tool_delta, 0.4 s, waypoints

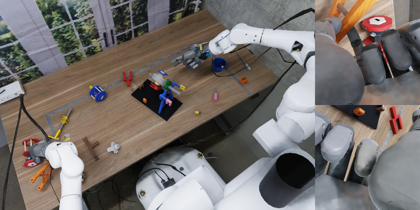R 94 913 755, -81 40 -42, -22 -88 -41, 74, tips -69 -113 238, -69 -203 238, -24 -130 145, -1 -129 144, 15 -131 138. L -465 1000 285, -15 90 -40, -92 2 40, 10, tips -51 158 218, -51 177 218, -26 152 124, -7 162 127, 13 158 114. Camera 1093, 0 87 50, 100 0 0

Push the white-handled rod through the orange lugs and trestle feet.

R510442438518492505490t502495500i502506501r500500500 L466481422501476504490
